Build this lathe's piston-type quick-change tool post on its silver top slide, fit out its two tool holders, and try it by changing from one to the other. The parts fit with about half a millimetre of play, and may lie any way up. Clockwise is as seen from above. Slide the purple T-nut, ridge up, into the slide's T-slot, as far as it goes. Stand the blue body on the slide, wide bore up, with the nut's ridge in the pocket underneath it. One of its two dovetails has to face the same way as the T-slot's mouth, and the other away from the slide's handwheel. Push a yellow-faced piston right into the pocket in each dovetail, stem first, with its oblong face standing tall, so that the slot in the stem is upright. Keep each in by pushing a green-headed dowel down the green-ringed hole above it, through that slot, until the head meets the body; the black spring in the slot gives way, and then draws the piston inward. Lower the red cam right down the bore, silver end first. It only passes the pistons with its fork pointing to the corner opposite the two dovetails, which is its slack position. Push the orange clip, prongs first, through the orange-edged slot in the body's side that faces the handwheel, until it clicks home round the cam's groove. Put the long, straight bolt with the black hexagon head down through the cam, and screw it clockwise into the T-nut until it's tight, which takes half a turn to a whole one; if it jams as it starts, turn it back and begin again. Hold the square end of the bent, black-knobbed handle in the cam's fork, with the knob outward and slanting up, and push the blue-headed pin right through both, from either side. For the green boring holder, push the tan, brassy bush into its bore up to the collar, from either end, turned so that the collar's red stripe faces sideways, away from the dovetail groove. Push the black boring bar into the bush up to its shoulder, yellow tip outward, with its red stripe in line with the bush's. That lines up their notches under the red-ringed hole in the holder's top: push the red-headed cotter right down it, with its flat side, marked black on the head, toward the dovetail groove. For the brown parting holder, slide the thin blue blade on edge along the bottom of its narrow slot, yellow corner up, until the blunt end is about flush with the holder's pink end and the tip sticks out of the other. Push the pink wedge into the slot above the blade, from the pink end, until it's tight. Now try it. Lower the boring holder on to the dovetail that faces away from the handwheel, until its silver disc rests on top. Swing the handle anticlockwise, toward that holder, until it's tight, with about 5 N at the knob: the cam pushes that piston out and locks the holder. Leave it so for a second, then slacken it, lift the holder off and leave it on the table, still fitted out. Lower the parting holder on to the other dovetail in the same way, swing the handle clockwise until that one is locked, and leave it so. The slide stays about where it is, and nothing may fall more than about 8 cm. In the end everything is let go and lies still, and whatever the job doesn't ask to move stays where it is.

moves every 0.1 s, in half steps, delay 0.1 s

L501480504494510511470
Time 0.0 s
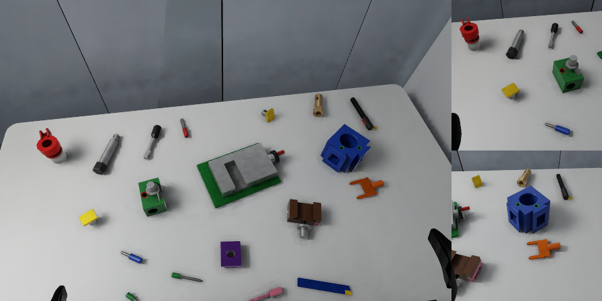C556 R591614285488548587599502512100 L439611262496550586600500504100

L501458510487520520470
L503456510482530528482
L505464507482534530500
L505478505484536532500
L507484505486538532500
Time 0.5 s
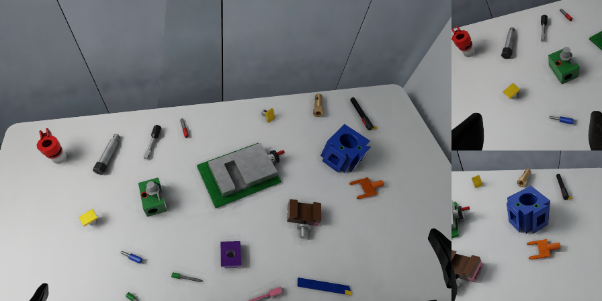C556 R591614285488548587599502512100 L439605263503557582599512488070

L511484511492540531500
L512482516496540532500
L515482520498540530500
L517484520500540530500
L519488521500538532500
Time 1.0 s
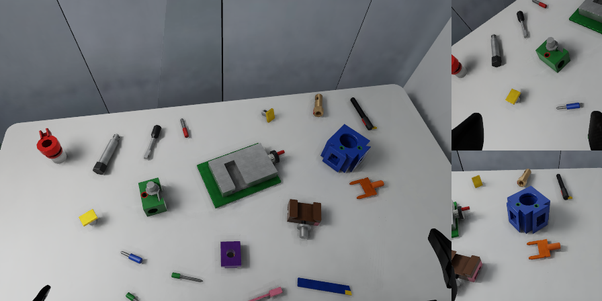C556 R591614285488548587599502512100 L441602265512563577587531461070

L519490521500538532500
L521494523500540534500
L525496524500540532500
L525500524498538534500
L527502524498538534500
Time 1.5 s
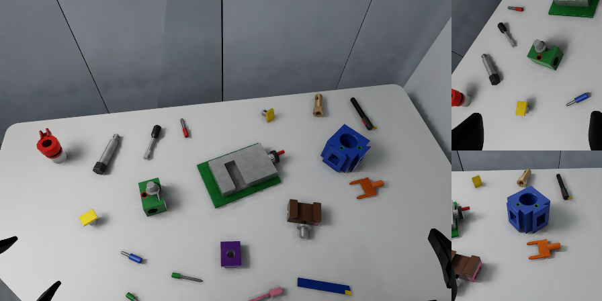C556 R591614285488548587599502512100 L445601269518567572564547440070

L529504524500538534500
L529508524500536534500
L531508526500536534500
L533506529501536534500
L535510527501536534500
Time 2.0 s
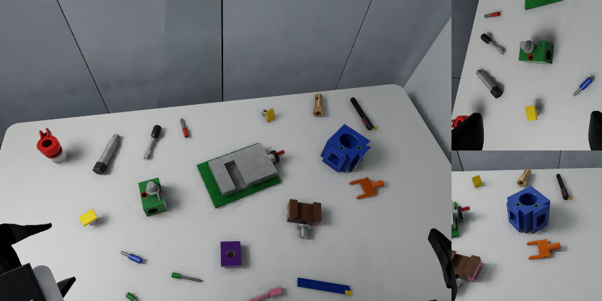C556 R591614285488548587599502512100 L450603273519574564534556425070

L535514527500534534500
L531520522497530536500
L531522522497532538500
L532524520497532538500
L530526520497532538500
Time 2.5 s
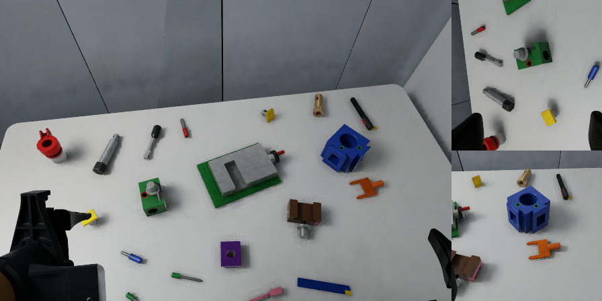C556 R591614285488548587599502512100 L456607278515579559502559419070

L530528518497532540500
L532528518497532540500
L536530521499532538500
L538530521499534538500
L549532525501536534500
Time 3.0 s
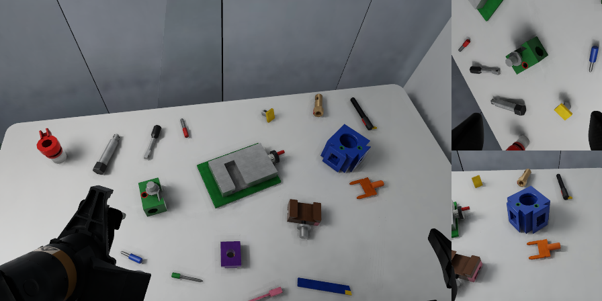C556 R591614285488548587599502512100 L462613281505584554469552421070

L561534528504540533500
L569536529504542529500
L571540530504542529500
L573546528505544527500
L575550524505544527500
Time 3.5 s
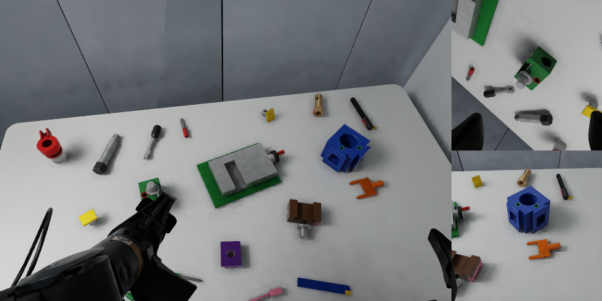C556 R591614285488548587599502512100 L473622287498585553439541432070

L574554522503544527500
L572560518503542527500
L553542513502532518500
L551544511502530516500
L553552509500534518500
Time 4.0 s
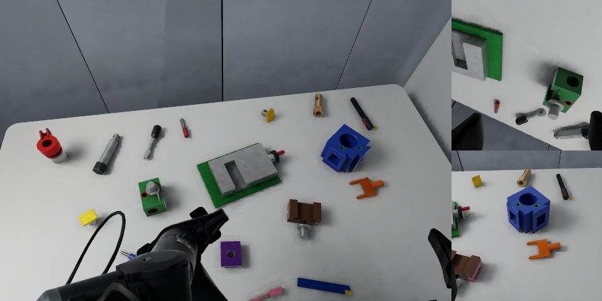C556 R591614285488548587599502512100 L485633290497585553418528451070

L548546506500530516500
L548552506500532516500
L550560505500532516500
L546556504498530516500
L546562502498532516500
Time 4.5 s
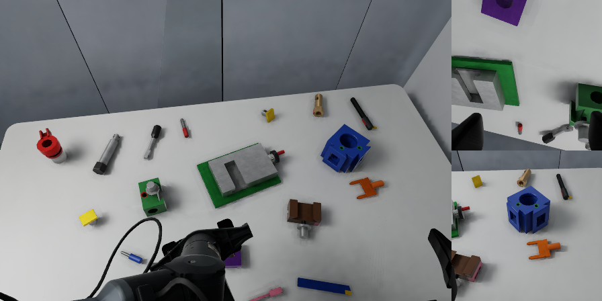C556 R591614285488548587599502512100 L493644292497585553407517467070

L544564502498532516500
L540566501498530516500
L530544500499522510500
L524536499499518508500
L520534499499518508500
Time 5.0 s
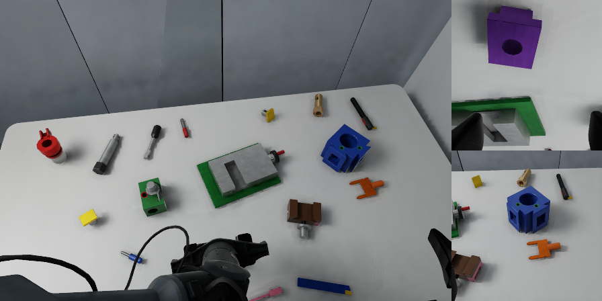C556 R591614285488548587599502512100 L500656292498586551402508483070

L520536499497518508500
L518532498497516508500
L518526498499514506500
L514522500499512504500
L514520500499510504500
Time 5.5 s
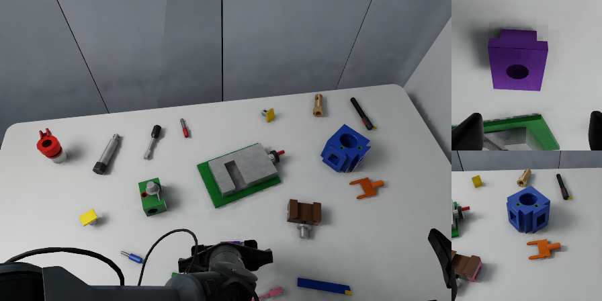C556 R591614285488548587599502512100 L502662292498587550400503491070

L512520500499510504500
L512520500499508504500
L510516499499508504500
L510510499500506502500
L508506497
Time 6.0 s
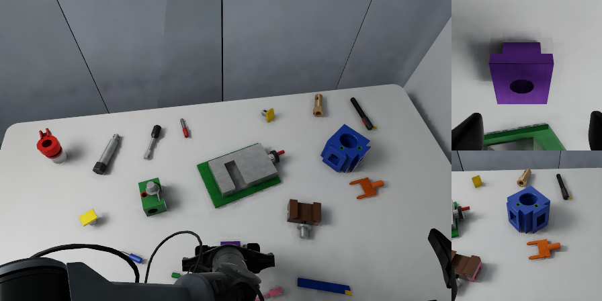C556 R591614285488548587599502512100 L503665293498587549400500495070

L506504497
L506504499
L506504499
L506504497
L506502497
L504500499
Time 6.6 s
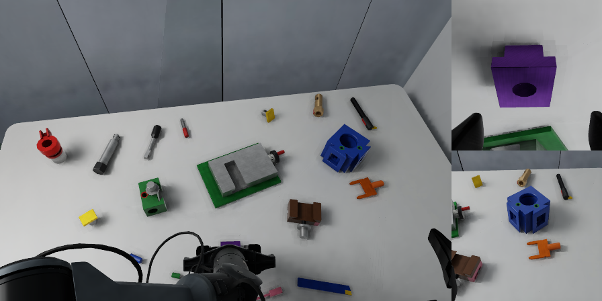C556 R591614285488548587599502512100 L504666292498587549400500496070

hold
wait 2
L501518510500500500493
L504532519500500500493
L503538525
L501532524
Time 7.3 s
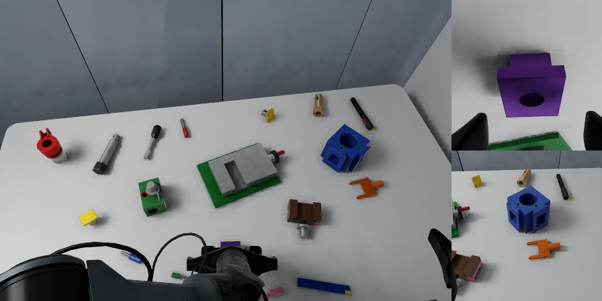C556 R591614285488548587599502512100 L505669293499587549400499499064

L497526522500496498494
L496522518500496498494
L496518516
L496514516
L496514514
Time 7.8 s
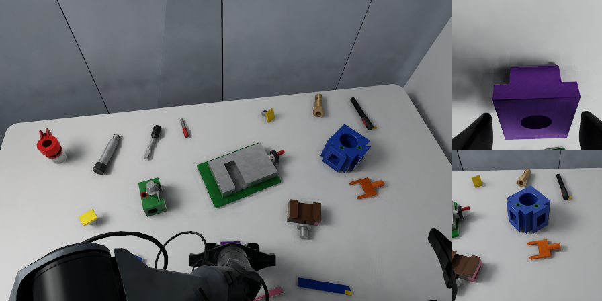C556 R591614285488548587599502512100 L506674296499587549400499499058

L496514514
L494510511
L494508511
L495506509
L495504507
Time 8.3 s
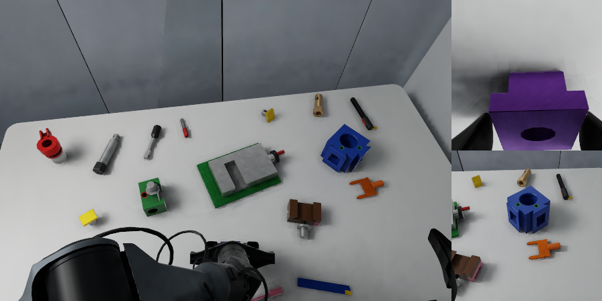C556 R591614285488548587599502512100 L506677298499587549400499499058

L495502505
L495500505500496498460
L495500505500496498460
L495500505500498498460
L496500503500498500460
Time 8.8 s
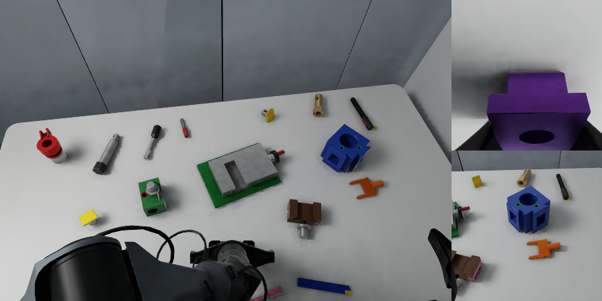C556 R591614285488548587599502512100 L506677298499587549400500498043

L496500501500498500460
L496500499500500500460
hold
hold
hold
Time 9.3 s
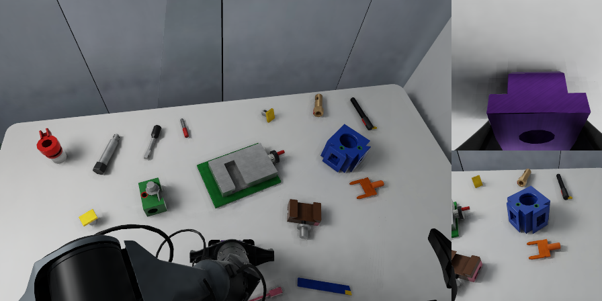C556 R591614285488548587599502512100 L506677299500587549400501498043

hold
hold
L498492500
L498482500
L500462500
L502442500
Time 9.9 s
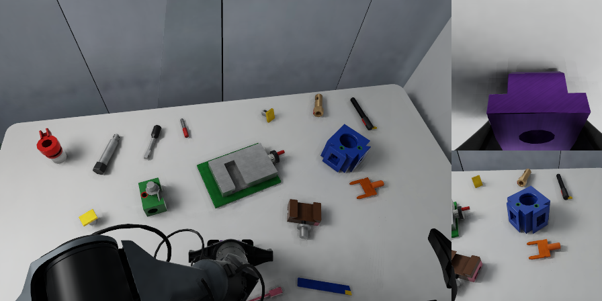C556 R591614285488548587599502512100 L505676298500587549400501498043

L502452500
L502468502
L503484504
L505486505
L507486505
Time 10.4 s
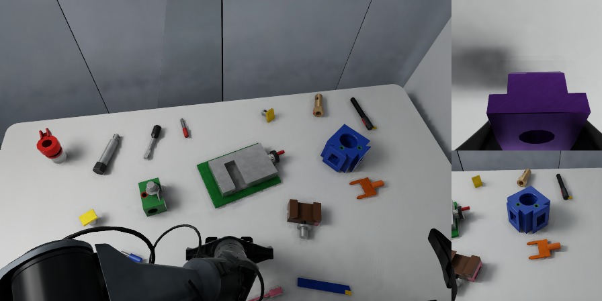C556 R591614285488548587599502512100 L504671298499588548400500498043

L507486505
L505490505
L504494503
L502498500
hold
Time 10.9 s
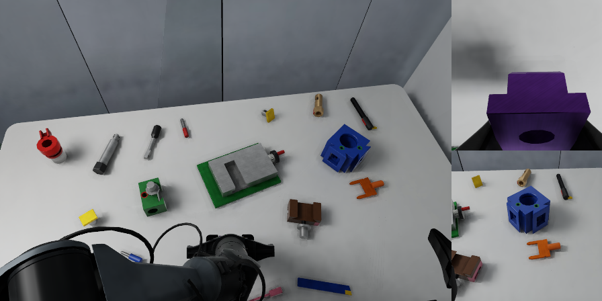C556 R591614285488548587599502512100 L505670299499587549400500498043

hold
R481470506496496514460 L510474499498494486490
R460442511492490527460 L518448498496490471490
R446432515489488539466 L525438497493486459490
R437440516486486545485 L527446497490486454490
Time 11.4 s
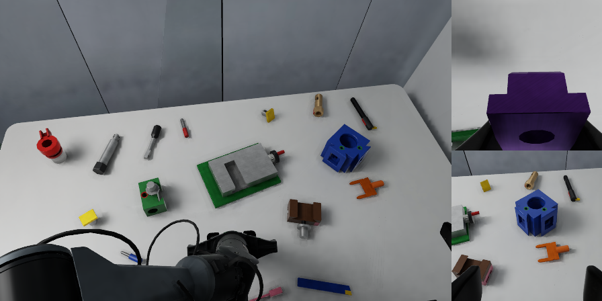C556 R588609286483549585599509514062 L507664299505587549401509494043

R438452514484488544495 L525458497488486452490
R438458514482488544500 L524462499488486452490
R438462512480490544500 L524462499488486452490
R438464510480490544500 L524458501490486450490
R439466506478492544500 L522456501488486450490
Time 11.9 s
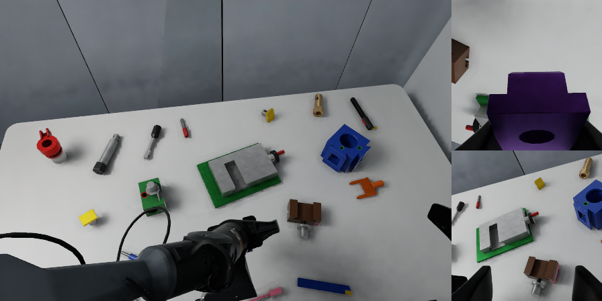C556 R576601288461552576590540519052 L511654300526585546409538484043

R441468506476492541500 L522454501489484448490
R441468504474494541500 L522452501489486448490
R441468502473494539500 L520450501489486448490
R441468500471494538500 L518446500489488448490
R443470501471494538500 L516442500489488448490
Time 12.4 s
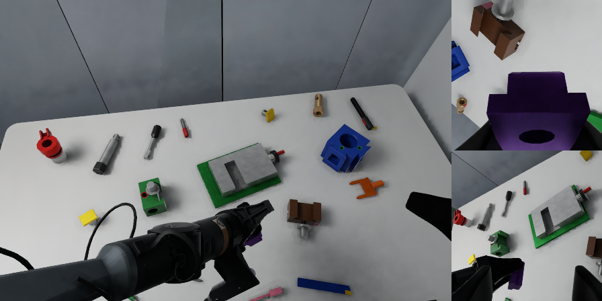C556 R564596288443551565574566513052 L513645301547575546427563473043

R442468498469494536500 L512438498487488446490
R440466496469494536500 L512434498487490446490
R440464496467494536500 L509430493487492446490
R440466496465496534500 L509426491489494446490
R440466498463496533500 L506424489489496446490
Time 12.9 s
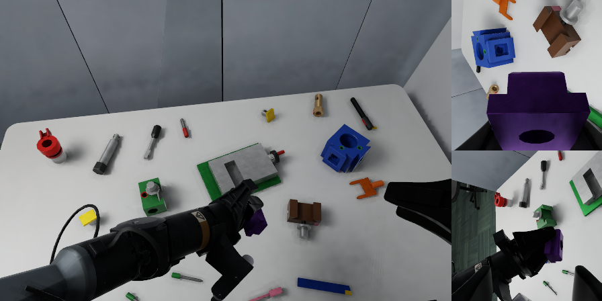C556 R553590286429549550556583499052 L514633301565559547454581463043

R441466500464496531500 L504422488489496446490
R443468505464498530500 L502418486489496444490
R439468502462496529500 L500414484489498444490
R433468503460496527500 L496408483491498442490
R429470505460494527500 L496404483491500442490
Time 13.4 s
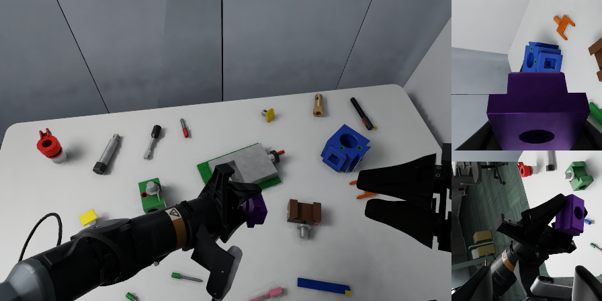C556 R541585285418545535539589477052 L514618300579538548483589458043

R422478510463496523500 L496408483493502447490
R424484510467496522500 L498416486492504451490
R430488511472498516500 L498428488494504457490
R452490510482498512500 L499450490496504469490
R475492509491500507500 L505456493495504473490
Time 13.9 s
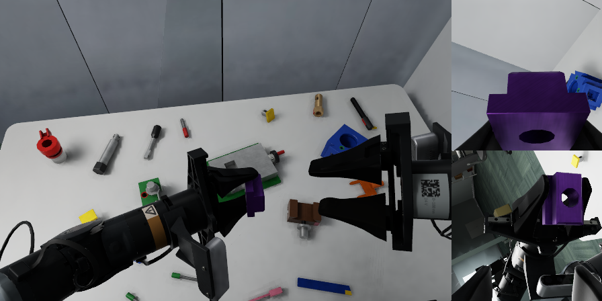C556 R527582286411541521529586458052 L513603298587515548509589456043

R489494505 L507458495497504475490
R493494505 L508458497497504475490
R495494505 L508458497497504477490
R495494505 L508460499497504479490
R496496503 L508462499497504479490
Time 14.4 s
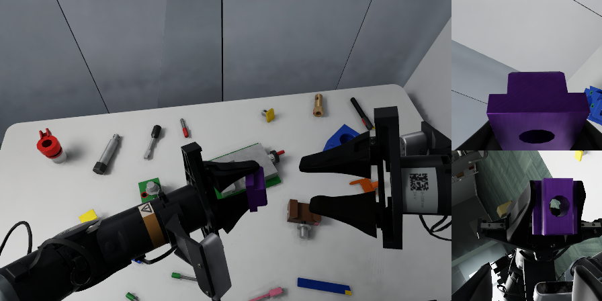C556 R526581286410540520528585455052 L514598298588507547517588455043

R497498504 L508462499499504480490
L508464499499504480490
L508468499498504482490
L506476499498504486490
L506482497497504490490
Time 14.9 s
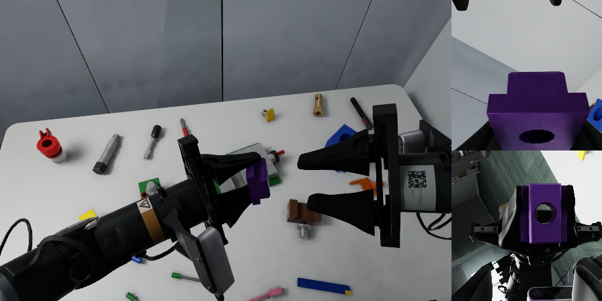C556 R525581287410539520527585455052 L514594298588501547523586455043

L506486497497504490490
L506486497497504490490
L506488497497504492490
L506488497499504492490
L504490497499504492490
L504494499499502494490
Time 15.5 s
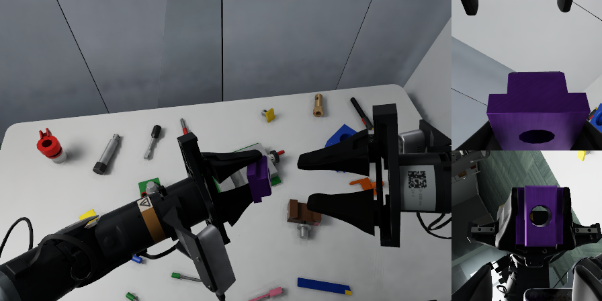C556 R525581287410539520527585456052 L515592298588499547525586455043

L502496498
hold
hold
hold
R481512504498500500494
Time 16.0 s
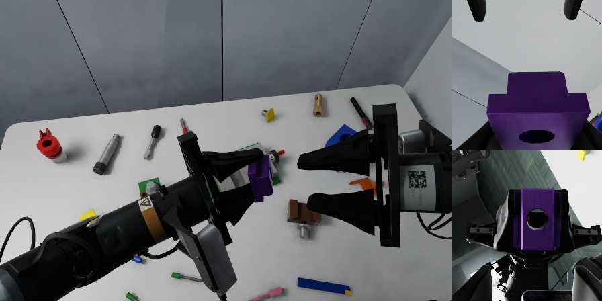C556 R525581287410539520527585456052 L515592298589497546527585454043

R469520506498500500494
R462524511
R468528514
R474526513498504498493
R479522509498502498493
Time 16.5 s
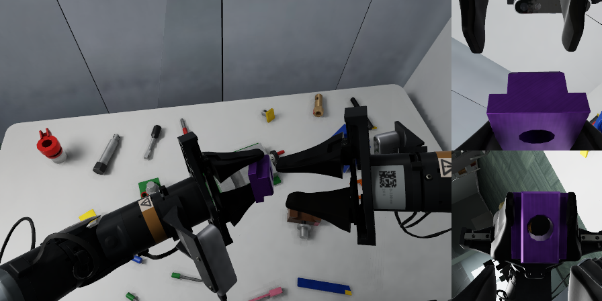C556 R519583288410538519527585455045 L515592298589497546527585454043

R483518508
R487518508
R487516506
R487516506
R491514505
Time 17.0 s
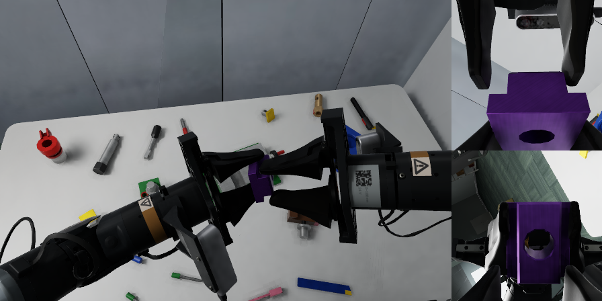C556 R515586289410539519527584454041 L515592298589497546527585454043

R493514505
R496512503
R498510502
R498510502
R500508500500502500460
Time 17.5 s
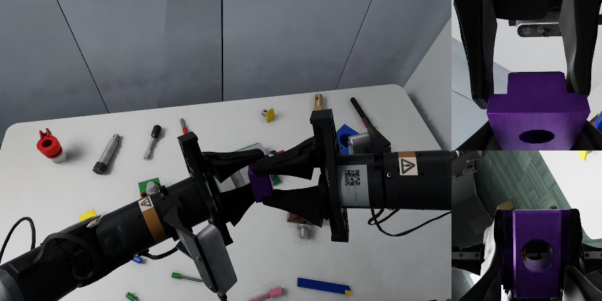C556 R513587290410540519528584454041 L515592298589497546527585454043

R500508500500502500460
R500506500500502500474
R500504500500502500474
R500504500500502500474
hold
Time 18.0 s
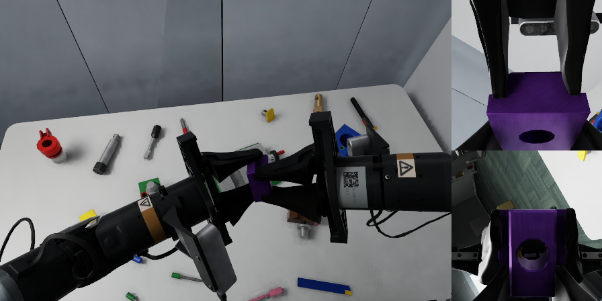C556 R513588290410540519528584454027 L515592298588497547527584454043

hold
hold
hold
L502498500500502500514
L502498500500502500510
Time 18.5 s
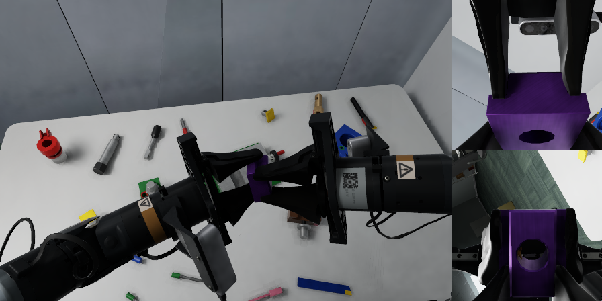C556 R513588290410540520527584454027 L515592298588497547527585454043

L489498494500502500508
R502498502 L473506488
R502496502 L464506485
R502496502 L462510485
L465508489
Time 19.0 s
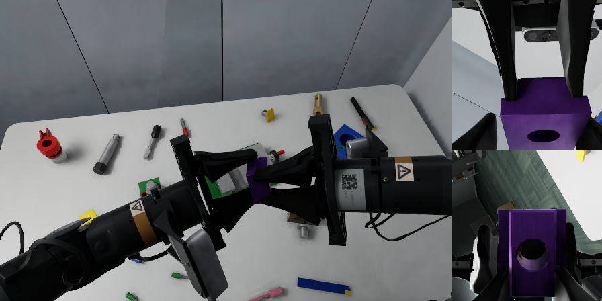C556 R513588289410540520527584453027 L512591296589497545526585454053

L469508492
L473510492
L475510493
L475510493
L474512495
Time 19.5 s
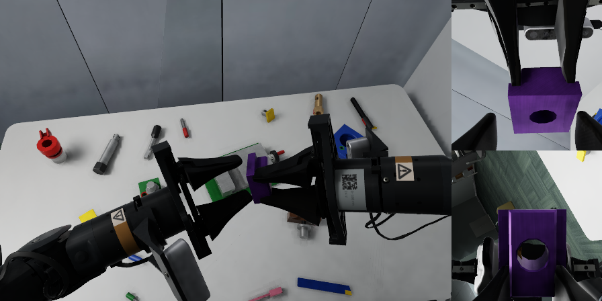C556 R513588289411540520528584454027 L508591294589496545527585454053

L480512495
L486512498
L490512501
L492512503
L492512503
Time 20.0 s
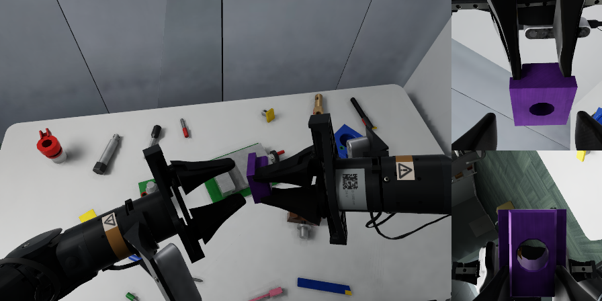C556 R513588289410540519528584454027 L506591293590496544527585454053

L492512503
L494508501
L496504501
hold
hold
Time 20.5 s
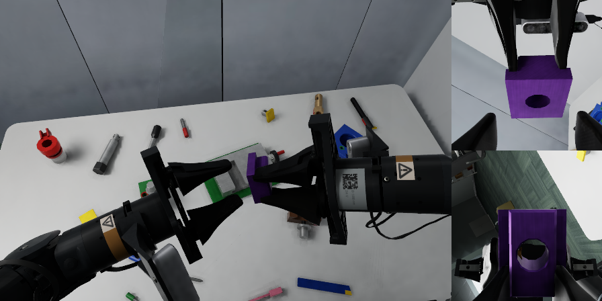C556 R513588289410540519528584454027 L505592293589497545527585454053

hold
hold
R500500500 L496526518488496502500
R500502500 L491550535473496505500
L491556539471496506500
L484564544463494505500
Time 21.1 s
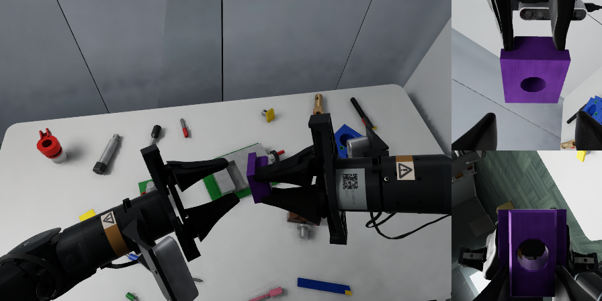C556 R513588290410540520528584454027 L504596296588501547527581448053

L480562548459494503500
R492528515506498487490 L475562549458492500500
R484554528511496475490 L476564545458492500500
R484558532514496474490 L481550534468494500500
R487566535516494470490 L479556534468494500500
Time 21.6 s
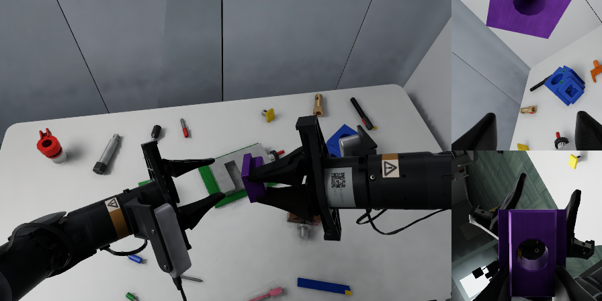C556 R512593292413546519534583456027 L499609304585517550529564429053

R487566537518494470490 L477564533466494500500
R490558533516494472490 L480560530470494500500
R492558533518492472490 L479566523470494498500
R492558533518490472490 L479570521470494498500
R492558533518490472490 L477574519470494496500
